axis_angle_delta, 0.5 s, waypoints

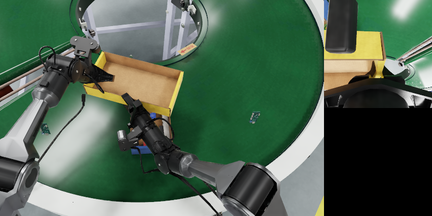R 393 61 169, 83 55 -5, -4 -3 -100, 46. L 494 172 167, 54 -12 -84, 24 97 1, 9. Camera -2 2 850, 48 -6 -88, -2 -100 5

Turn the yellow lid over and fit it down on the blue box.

right position: 0.1 -0.1 0.5; rotation: 0.24 -0.96 -0.14 0.9; gripper: 0.1
left position: 0.0 -0.1 0.1; rotation: -0.68 -0.56 0.46 0.4; gripper: 3.0
